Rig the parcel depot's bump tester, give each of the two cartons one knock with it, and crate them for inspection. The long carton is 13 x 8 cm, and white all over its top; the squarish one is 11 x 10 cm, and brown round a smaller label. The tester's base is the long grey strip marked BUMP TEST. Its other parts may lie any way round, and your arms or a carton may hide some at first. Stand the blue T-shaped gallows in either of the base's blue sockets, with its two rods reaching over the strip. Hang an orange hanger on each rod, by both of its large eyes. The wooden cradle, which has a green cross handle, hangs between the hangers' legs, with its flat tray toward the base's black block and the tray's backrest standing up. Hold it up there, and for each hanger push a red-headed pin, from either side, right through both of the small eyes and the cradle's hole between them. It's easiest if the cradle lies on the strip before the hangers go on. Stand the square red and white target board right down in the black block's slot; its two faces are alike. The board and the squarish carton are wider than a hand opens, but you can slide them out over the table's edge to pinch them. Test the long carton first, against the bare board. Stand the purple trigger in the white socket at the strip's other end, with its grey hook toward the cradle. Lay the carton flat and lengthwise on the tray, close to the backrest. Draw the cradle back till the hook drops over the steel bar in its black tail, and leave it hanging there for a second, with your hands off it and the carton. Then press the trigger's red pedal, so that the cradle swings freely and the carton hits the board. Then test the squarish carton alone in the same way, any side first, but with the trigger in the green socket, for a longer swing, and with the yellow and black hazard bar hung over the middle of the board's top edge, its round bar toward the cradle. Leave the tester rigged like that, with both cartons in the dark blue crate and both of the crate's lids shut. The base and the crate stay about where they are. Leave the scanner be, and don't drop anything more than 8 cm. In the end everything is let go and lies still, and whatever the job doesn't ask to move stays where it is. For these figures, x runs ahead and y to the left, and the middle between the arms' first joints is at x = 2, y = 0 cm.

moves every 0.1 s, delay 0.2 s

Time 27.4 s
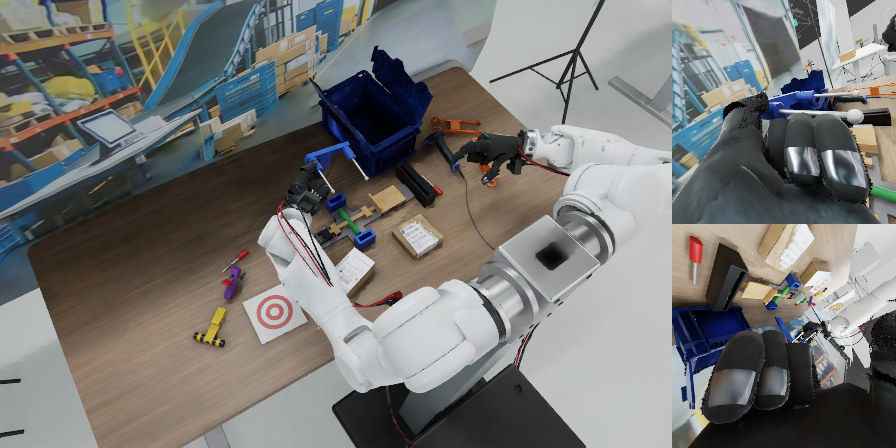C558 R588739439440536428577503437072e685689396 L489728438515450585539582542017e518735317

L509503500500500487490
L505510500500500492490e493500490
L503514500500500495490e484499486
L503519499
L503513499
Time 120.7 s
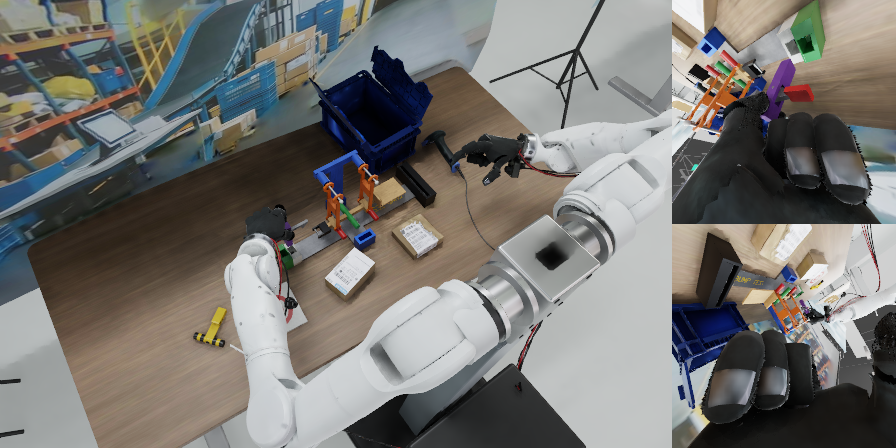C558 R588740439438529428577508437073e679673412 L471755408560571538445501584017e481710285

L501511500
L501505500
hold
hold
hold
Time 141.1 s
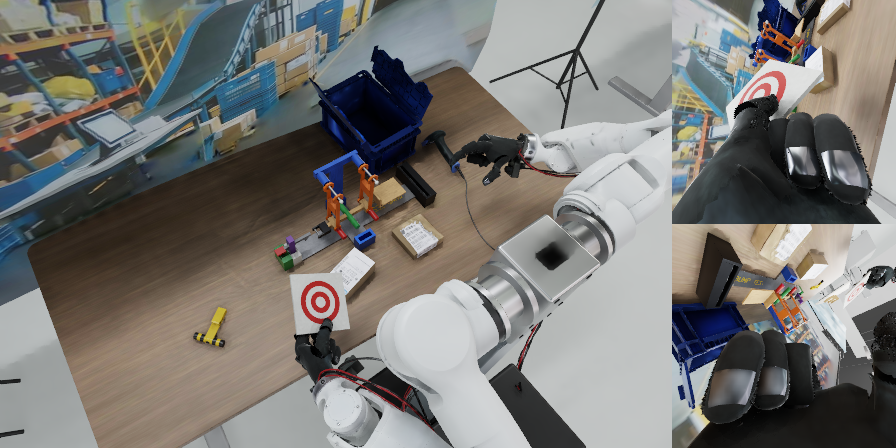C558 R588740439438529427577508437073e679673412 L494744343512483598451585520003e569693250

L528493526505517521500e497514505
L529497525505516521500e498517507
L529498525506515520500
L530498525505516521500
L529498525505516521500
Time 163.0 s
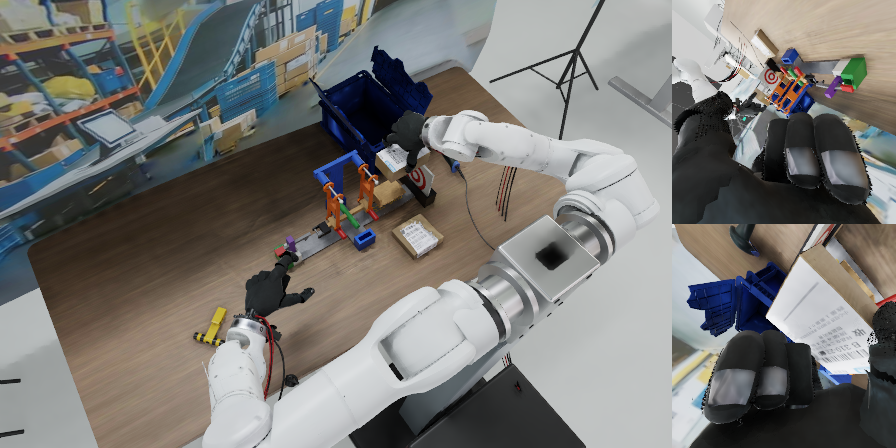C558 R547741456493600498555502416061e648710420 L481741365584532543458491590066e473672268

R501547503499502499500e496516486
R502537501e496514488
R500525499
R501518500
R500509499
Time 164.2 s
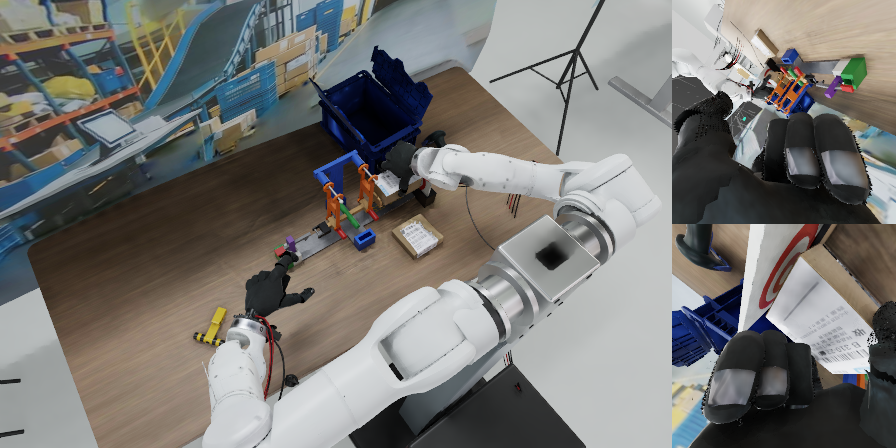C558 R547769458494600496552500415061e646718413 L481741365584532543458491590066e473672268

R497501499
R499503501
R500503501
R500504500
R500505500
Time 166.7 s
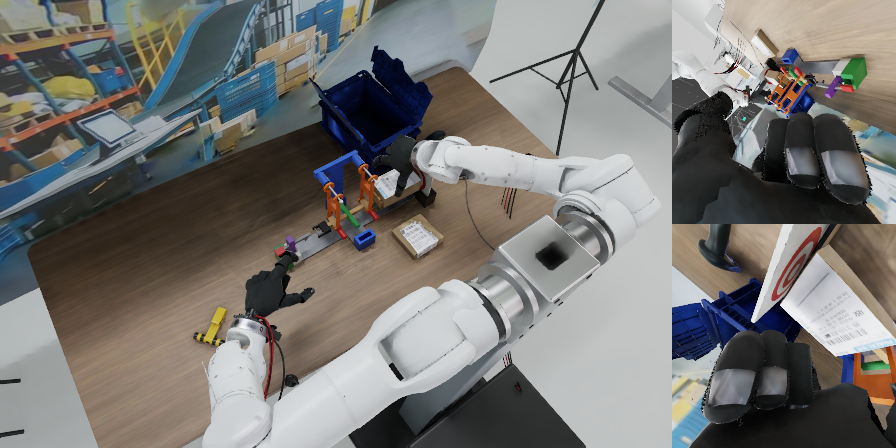C558 R547761457497600496551498414090e646717415 L481741365584532543458491590066e473672268

hold
hold
R503499498502496500483
R505499496503492500483
R510501490506485499461
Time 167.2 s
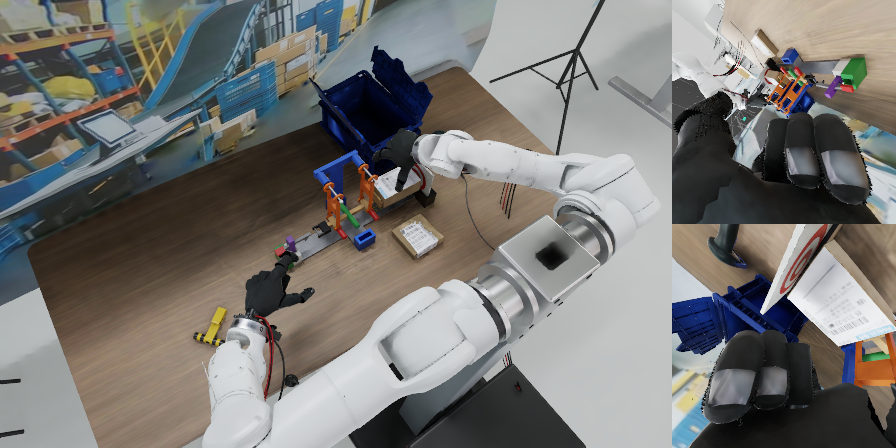C558 R546756457497600497552499414090e646715416 L481741365584532543458491590066e473672268

R513501486508480498469
R517503483509476497475
R517502482510474497487
R517503481510474496495
R514503480510474497500
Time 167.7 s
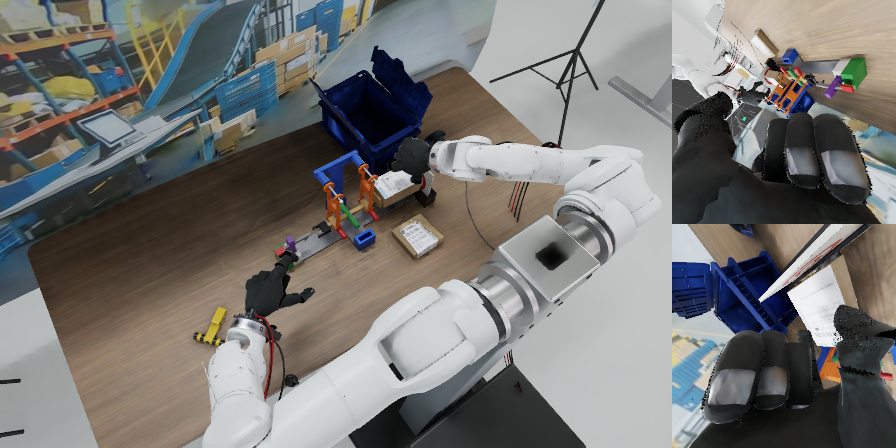C558 R551755452497600508575508435033e658708416 L481741365584532543458491590067e473672268

R504503479510474497500
R496504477510474497500
R482503475510475498500
R474503474510475497500
R462504471510474498500
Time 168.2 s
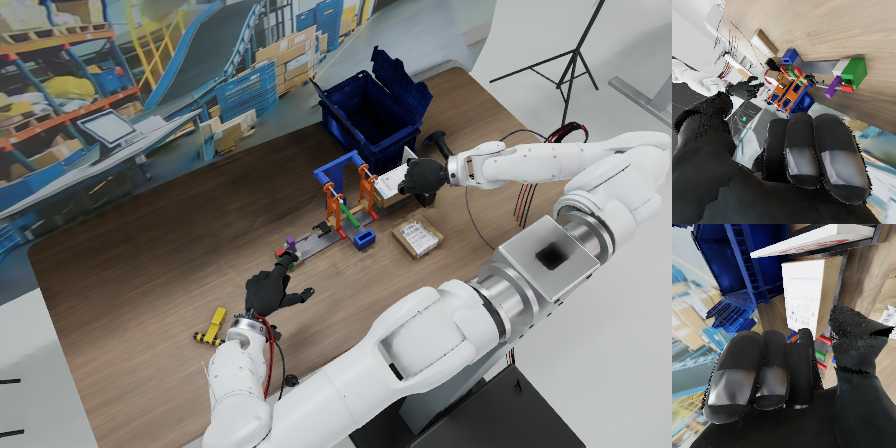C558 R553756441493596528598512485027e667698416 L481741365584532543458491590067e473672268

R456505472510474498500e467528506
R455509471509475498500e462527506
R456511473509477499500
R463516478507480499500
R470518482506483498500
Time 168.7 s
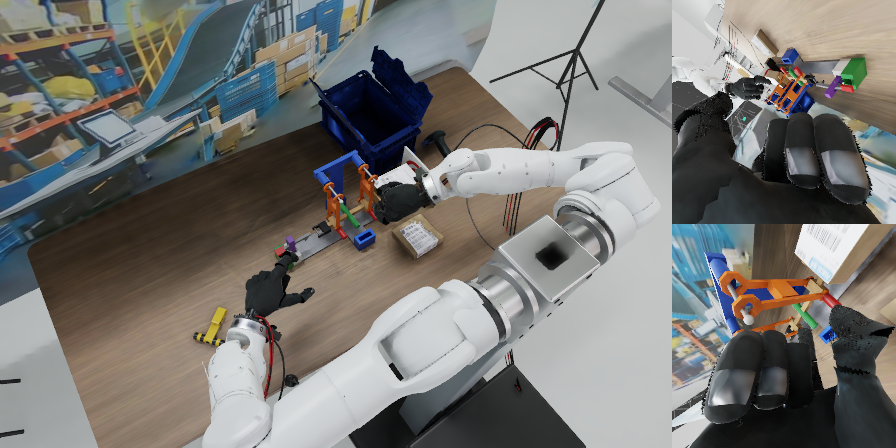C558 R533759426480590540594506534027e653708419 L481741365584532543458491590067e473672268

R479519490505489498500
R484517495503493499500
R491516502501497500500
R495514505
R498508504
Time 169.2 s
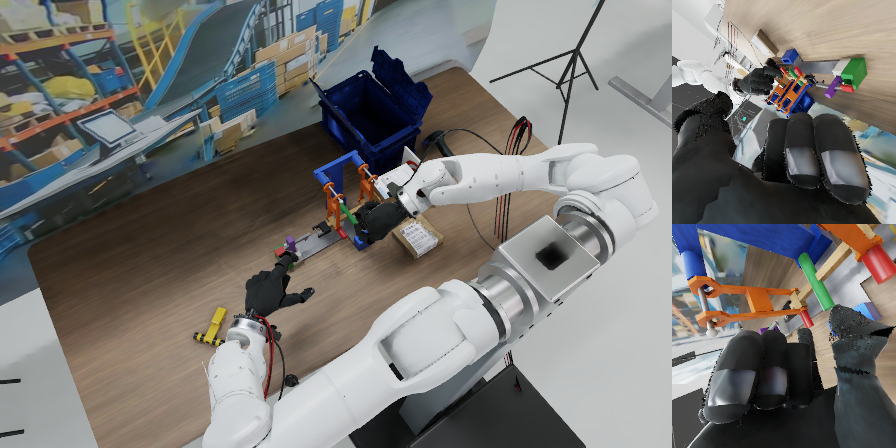C558 R521767419473587542584500555027e639712422 L481741365584532543458491590067e473672268

R499502501
hold
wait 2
R495513506
R491527513
R494527514
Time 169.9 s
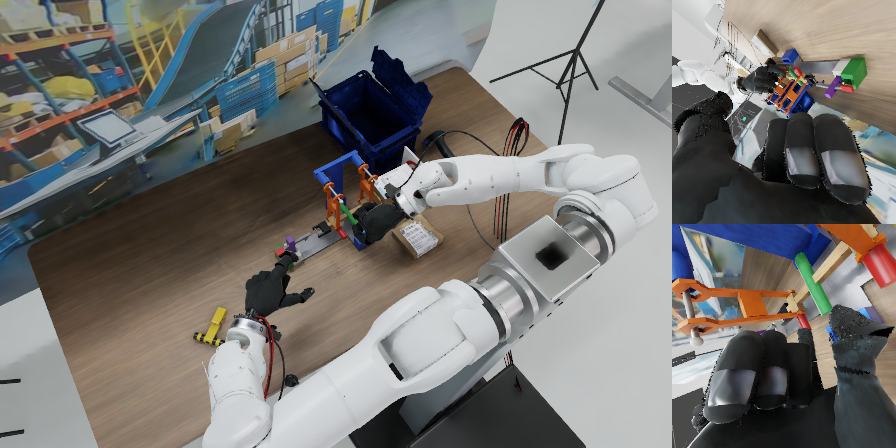C558 R519771421472586542583501555027e637713421 L481741365584532543458491590067e473672268

R496520511
R497509505500500499475
R500503501500500499475
R500500500500500500493
R500500500500500500493
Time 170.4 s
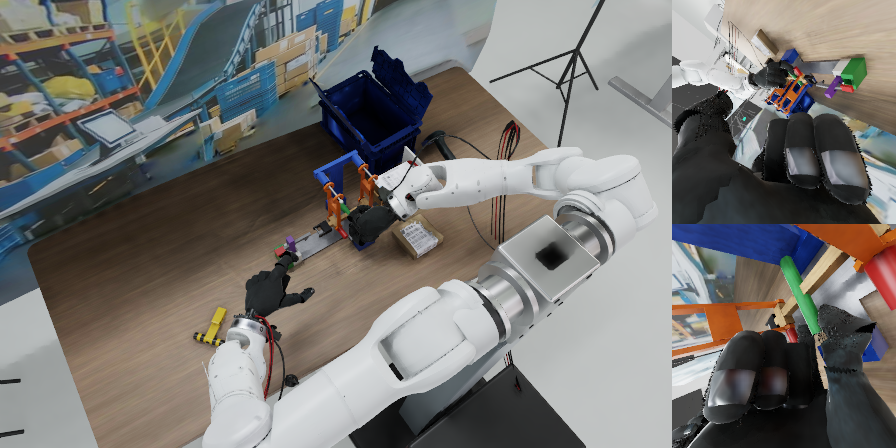C558 R516780425473587542583500555012e632715421 L481741365584532543458491590067e473672268

R500500500500500500493
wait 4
R497499499
R495498497500501500493
R494498496
R494498495500501500493
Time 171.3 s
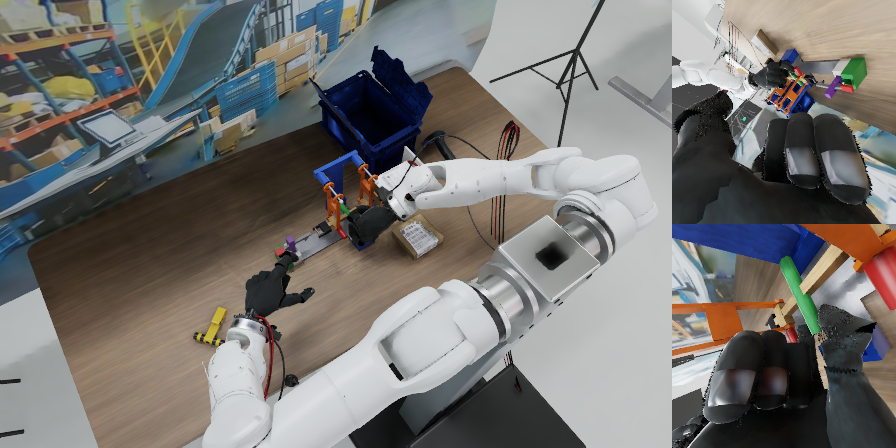C558 R516780425473587542583500555012e632715421 L481741365584532543458491590067e473672268

R494498495
R494498494500501499493
R494498494
R493498495
R494498496
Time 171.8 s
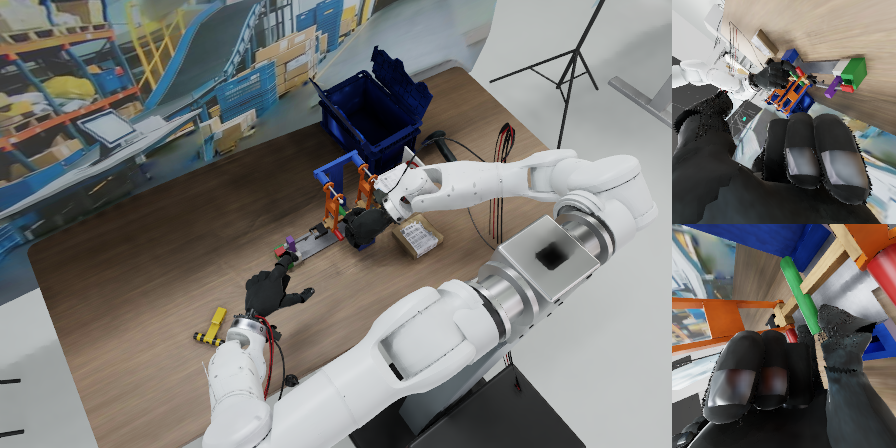C558 R513780423475587543585498553012e629716420 L481741365584532543458491590067e473672268

R494499496501501500493
R494498496
R494499495
R495499495
R495499495500500499493
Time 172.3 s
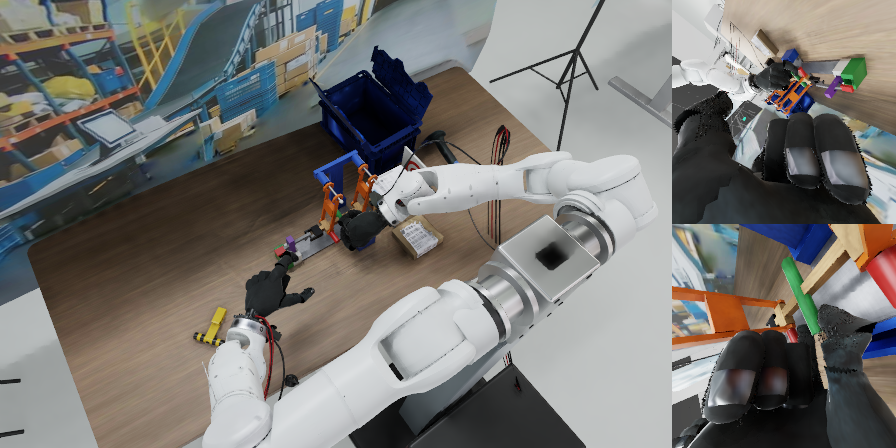C558 R511779421475586544585498553012e627717419 L481741365584532543458491590067e473672268

R494498495
R494498496
R494498497
R494498496
R493497495
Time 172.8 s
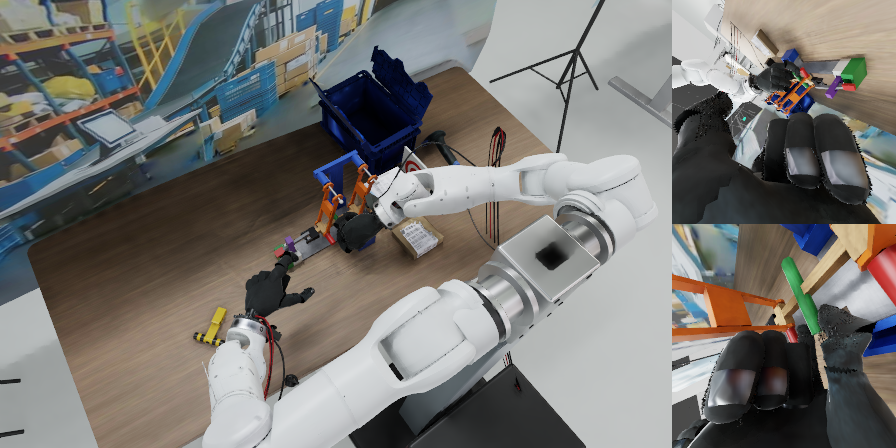C558 R508779419476587544585497553012e624718419 L481741365584532543458491590067e473672268

R494498496
R498499499
R502501500
R502501500
hold
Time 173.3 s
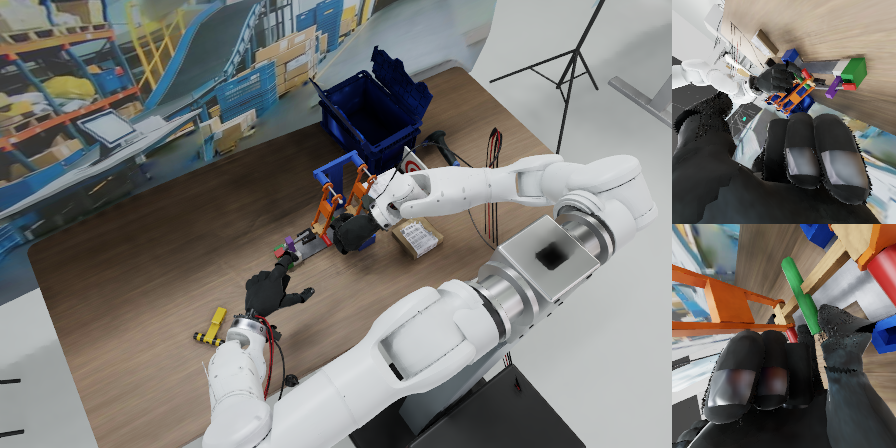C558 R506778418476587544585497553012e622719418 L481741365584532543458491590067e473672268

hold
hold
R500500499500500500518
R500500499500500500518
R500500500500500500509
hold
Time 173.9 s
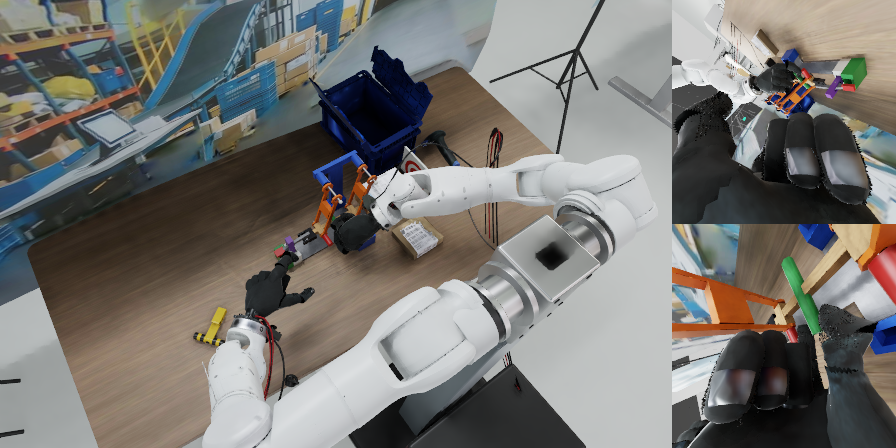C558 R506778418476587544585497553013e623719418 L481741365584532543458491590067e473672268

hold
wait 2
R501498500
R501496499
R502483496
R503471494
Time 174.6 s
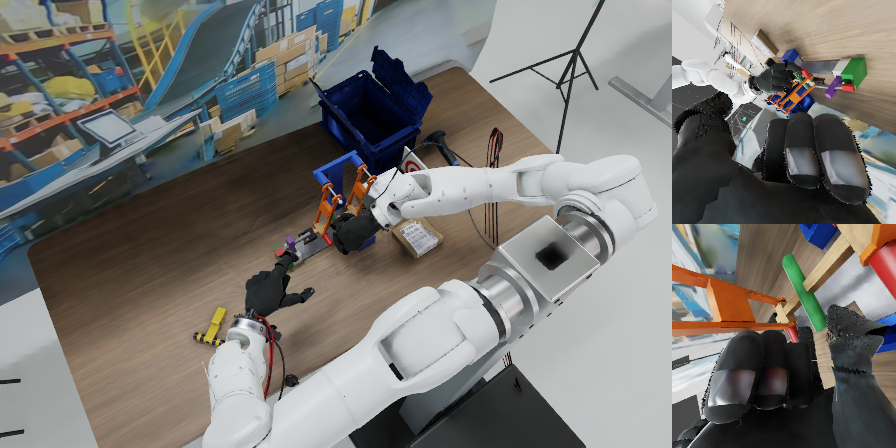C558 R506778417476587544585497553022e623718419 L481741365584532543458491590067e473672268

R503465493
R503465494
R501478498
R499491501
R500499502
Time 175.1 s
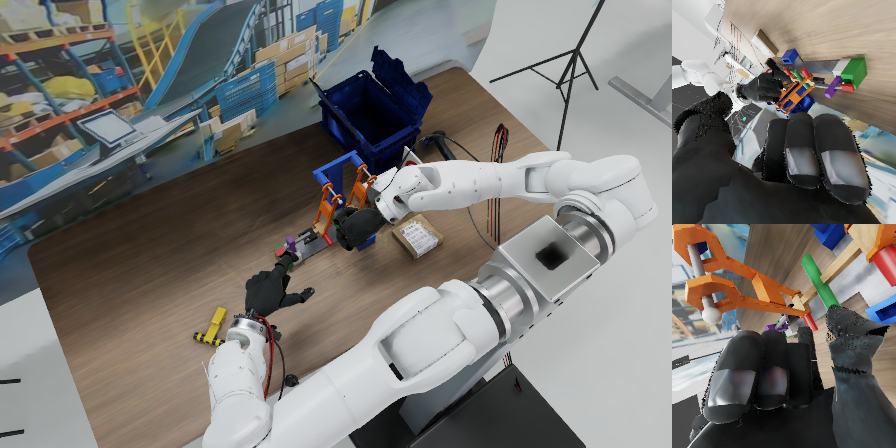C558 R508765414476587543585497553022e626717420 L481741365584532543458491590067e473672268

R500499502
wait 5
R503494501498501500507 L497504505498500503500
R506489502496502500507 L494507509496501506500
R513477505492504502520 L488512522493502512487
R520467506487506502517 L482519531490502517487
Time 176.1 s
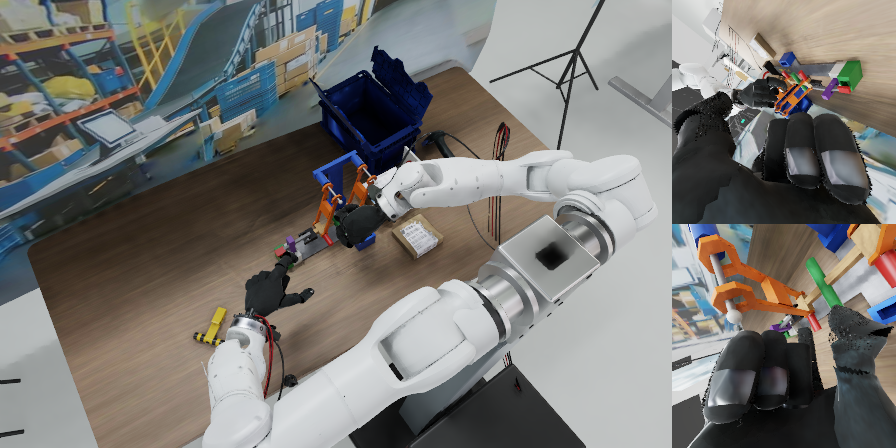C558 R509762415477588542585498552027e628716420 L480742365584536541458493591067e473673268

R528462510482509502523 L478521540488503520487
R532462511479510503517 L476524544486504522492
R536472514478511503514 L476520545487504522500
R537480514478511503508 L478518543488503520500
R538490514477512503505e542482494 L483517535492502515500
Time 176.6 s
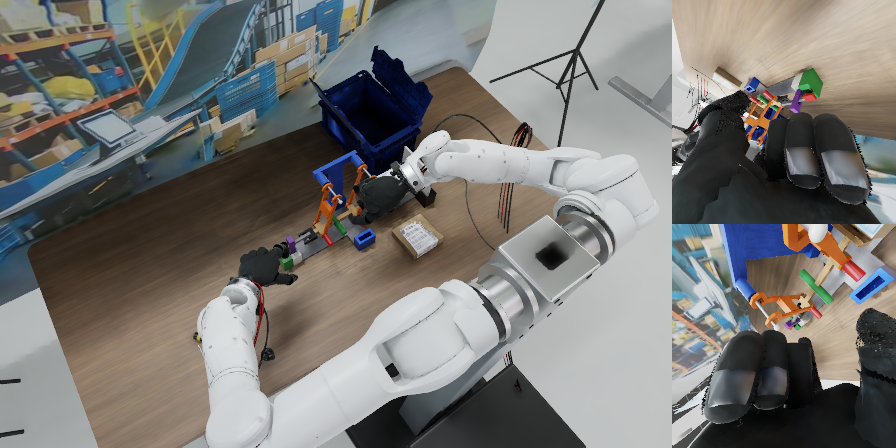C558 R522745418477596516591515538061e641713420 L470756381567571522465503594047e471682275

R537495513477511503500e541480493 L488517528494502511500
R539501514477511501500 L493522516496501506500
R538502513476512501500 L498523509499500502500
R539503514477512501500 L500522502
R539503514477511502500 L502518501
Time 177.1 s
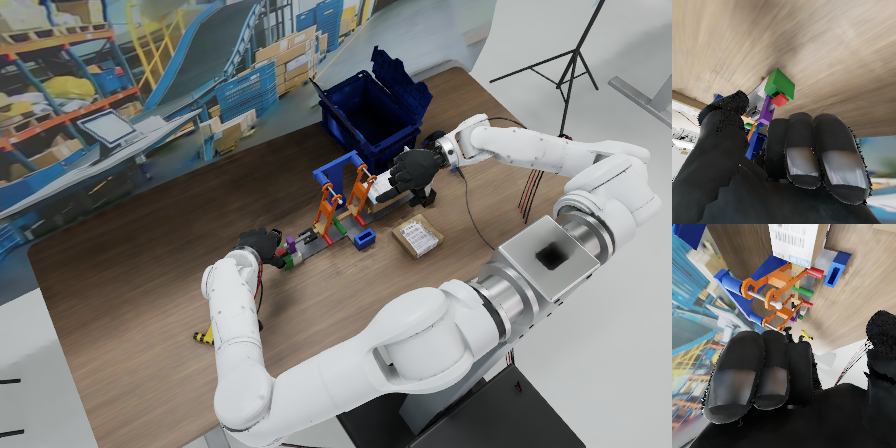C558 R541739424471593477595531508068e661704416 L463767394550586510467508594047e470694287

R539504514477511502500 L502510500
R540506513477511501500 L501504500
R540506512476511501500
R540507512476511500500
R540507512476511500500
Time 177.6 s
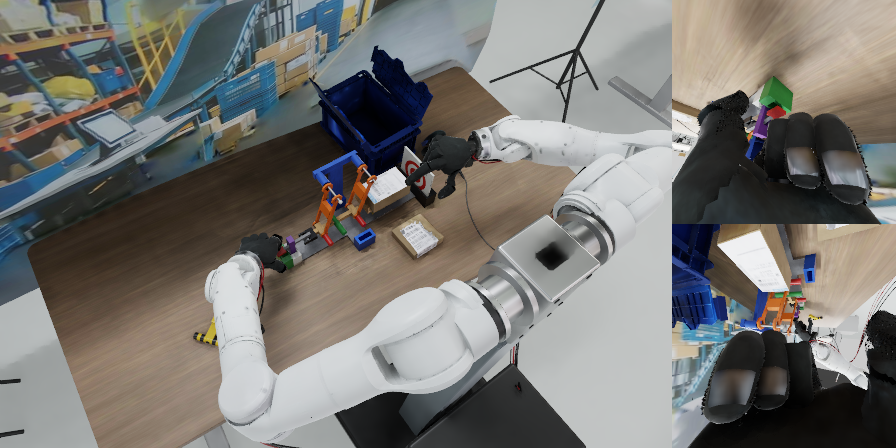C558 R558738429460576449592533478068e674692412 L463772394550586510467509594047e471697289

R540506512476511501500
R538507510478510501500
R535508508479509500500
R529507507483508500500
R524506506486506500500
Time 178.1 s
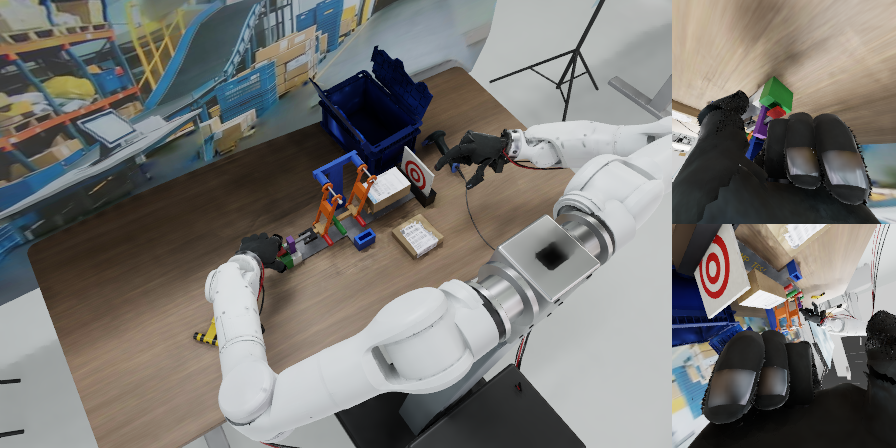C558 R577738436445547430583521449068e679679411 L463773394550586510467509594047e471697289

R516504503490504500500
R511504502494503499500
R506503500497501499500
R503503499
R501502499
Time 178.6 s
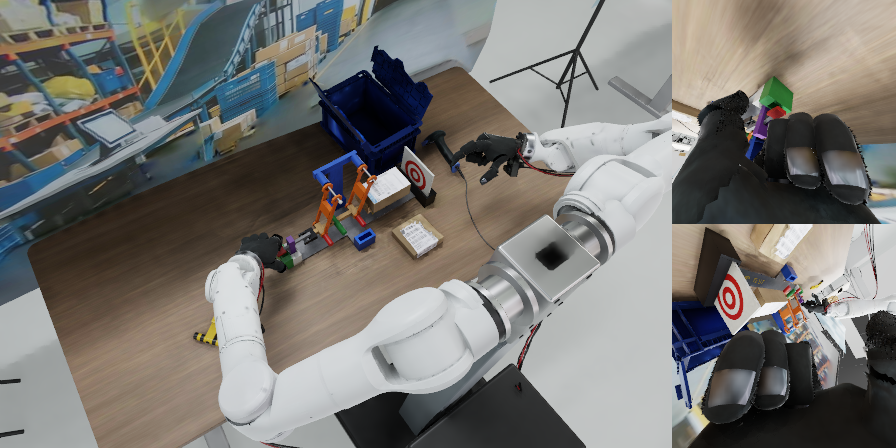C558 R587739439438530427577509437068e680675411 L463773394550586510467509594047e471697289

R501502499
R501502499
R501502499
R501502500
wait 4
L501503500
L501506500
L501506500
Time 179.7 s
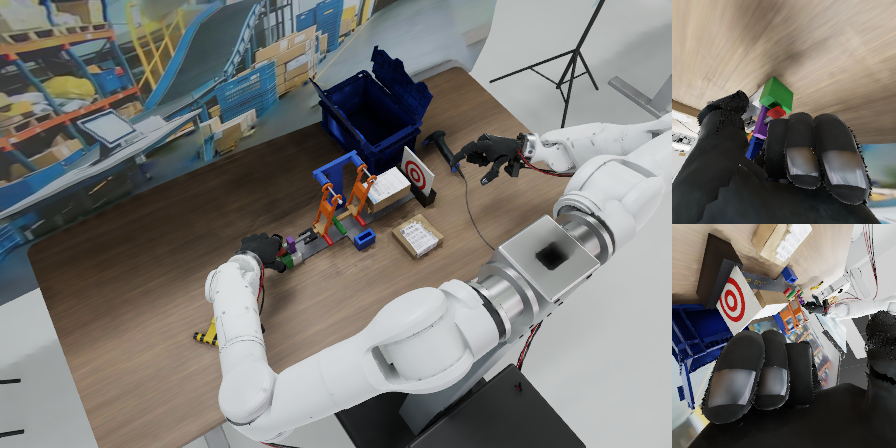C558 R588740439438530427577508437068e680675411 L463773394550586510467509594047e471697289

L501507499
L501508499
L501507499
L501507499
L501508499
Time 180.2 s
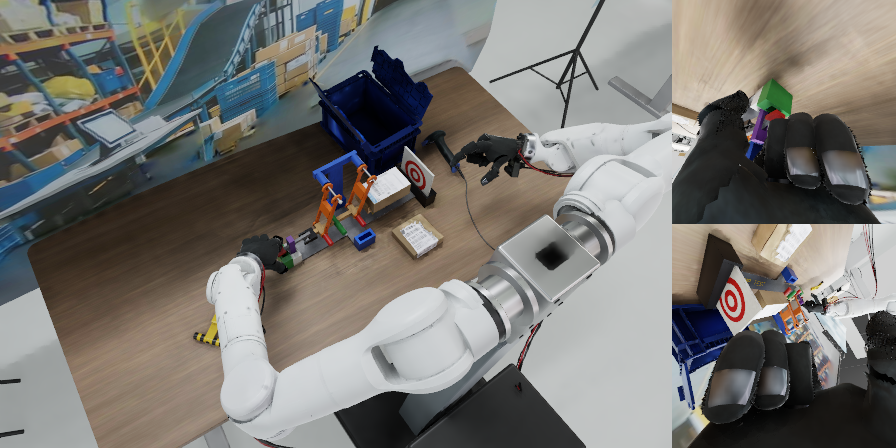C558 R588740439438530427577508437068e680675411 L463775394550586510467508594047e472698290

L501507499
L501504499
L501502499
L501502498
L501502499
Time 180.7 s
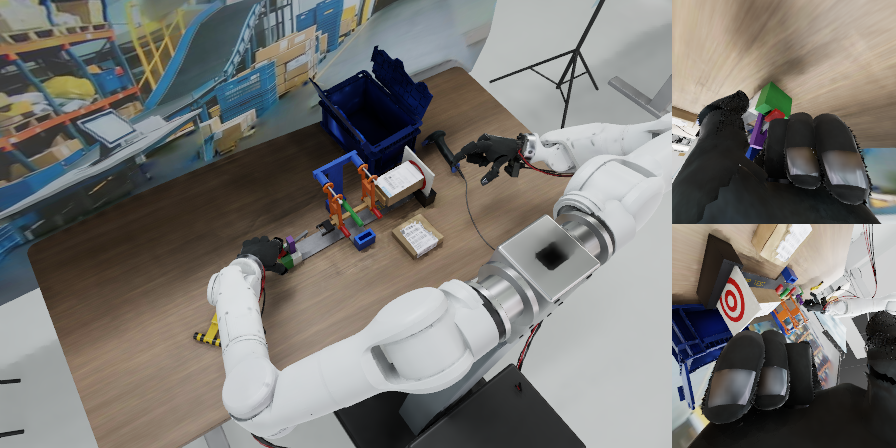C558 R588740439438530427577508437068e680675411 L463777395550586510467508594047e472699291

L501502499
L501501499
L501501499
L501501499
hold
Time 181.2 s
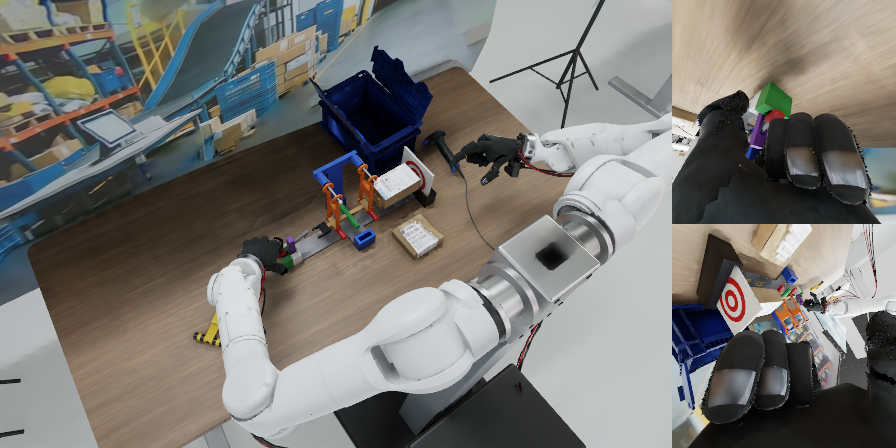C558 R588740439438530427577508437068e680675411 L463777395550586510466508594047e472699291

hold
hold
L501490499
L501479499
L499471501
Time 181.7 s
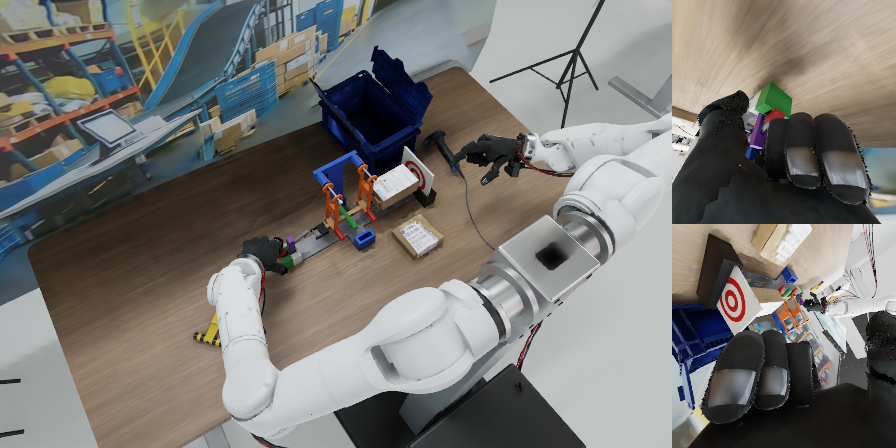C558 R588740439438530427577508437068e680675411 L463777394550586510466509594047e472699291

L496468502
L496467503
L496467503
L496478503
L496489503
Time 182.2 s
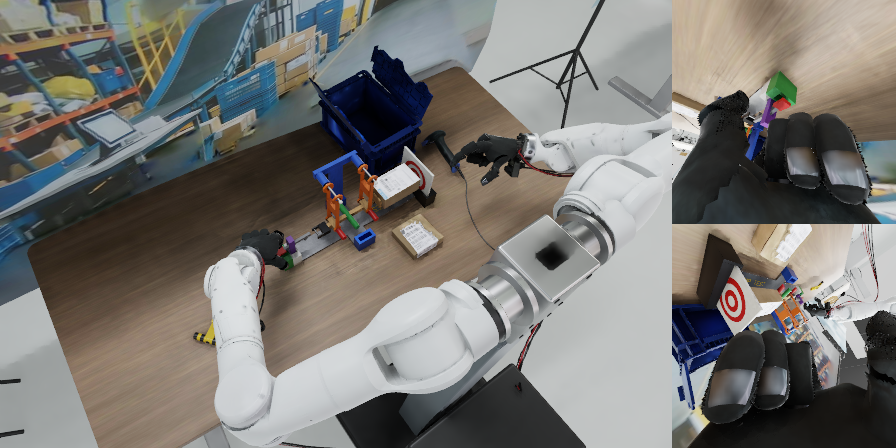C558 R588740439438530427577508437068e680675411 L465767393551586508467511594047e470694287

L497495502
L497495502
L498496502
L499497502
hold
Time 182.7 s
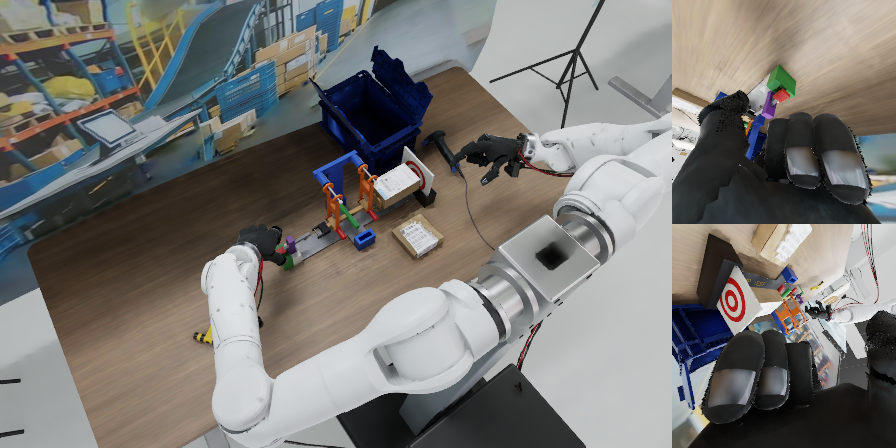C558 R588740439438530427577508437068e680675411 L464762394550586509467509594047e470692286

hold
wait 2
R497503500503499498500
R494505501505498495500
R487508503509496489512
R482511505513494485512
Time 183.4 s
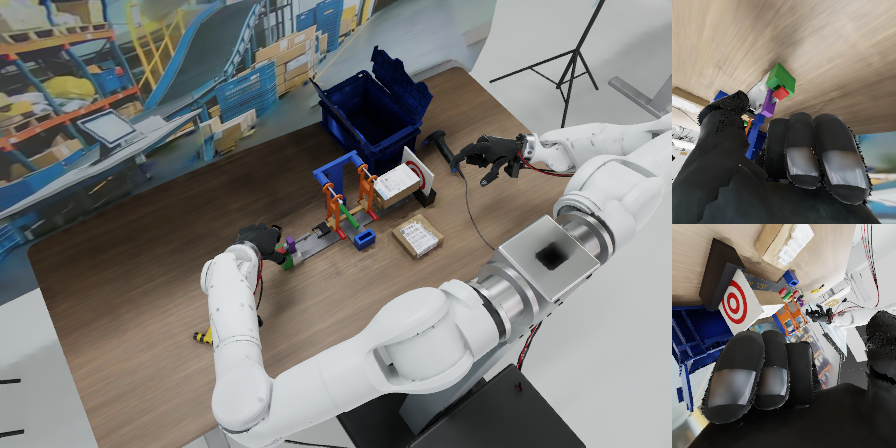C558 R587742438440533427578507438068e680675411 L464762394550586510467509594047e470692286

R478510507516493483513
R476512509518493482509
R474509511519495482507
R474508512519497482505
R473505513520499483500
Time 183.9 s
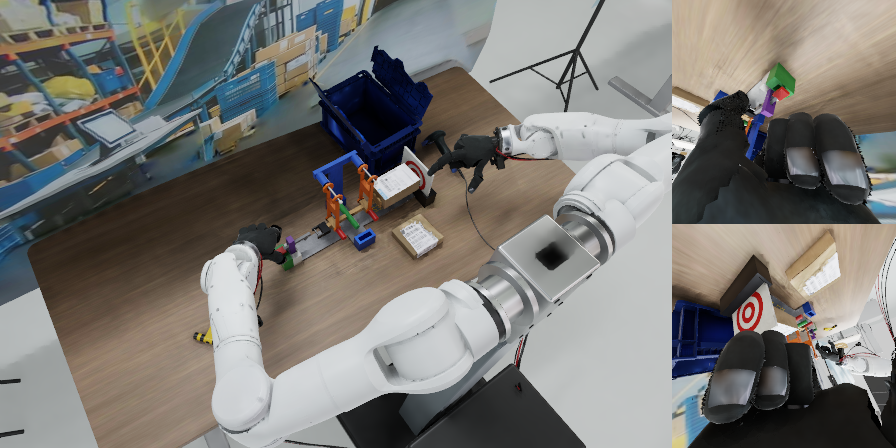C558 R579751441465568436585494447088e678680412 L464762394550586510467509594047e470692286

R472503516521501484500
R471500517521505486500
R470498518521508488500
R470495516520511490500
R469492515519514493500
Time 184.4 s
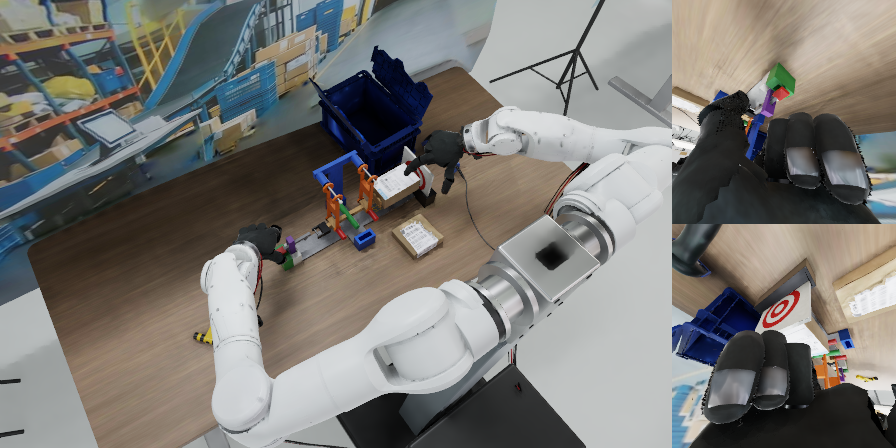C558 R568756451492595469578487439091e671694414 L464762394550586510467509594047e470692286

R472491511514514496500
R475491508511513499500e469527501
R483497506508509500500e478520499
R488505502504506500500
R496511502501503500500
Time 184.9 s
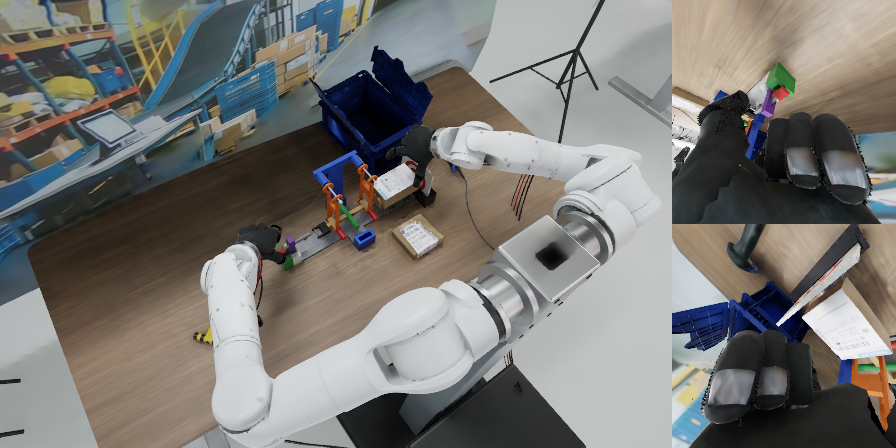C558 R555753459499600499560499420091e656709416 L464762394550586510467509594047e470692286

R498513499
R501509500
R500504499
hold
hold
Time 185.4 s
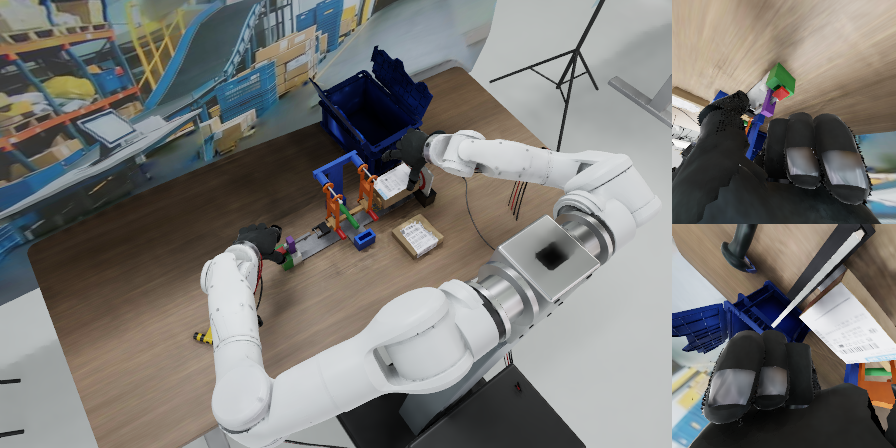C558 R554757460499600501557501418091e653712415 L464762394550586510467509594047e470692286

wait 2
R499512500
R498523500501500499500
R500527498
R500523498
R501517499
R501514499
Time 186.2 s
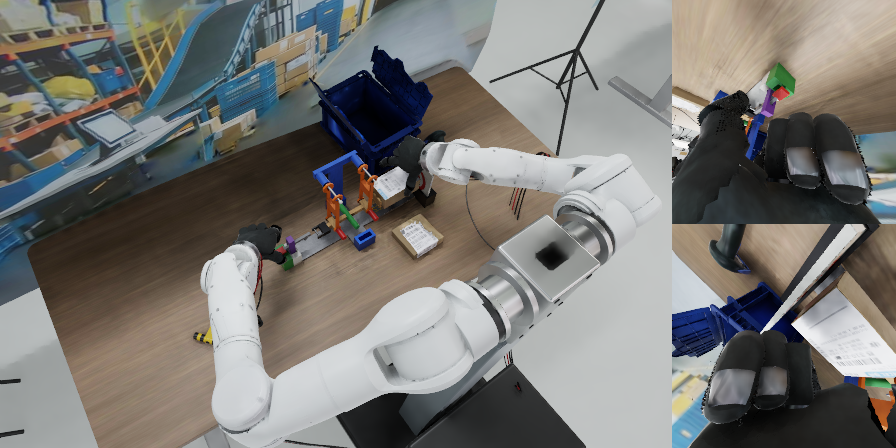C558 R553765460500600502557502418091e652714414 L464762394550586510467509594047e470692286

R500508499500500500462
R500503499500500500462
R500500500500500500488
hold
hold
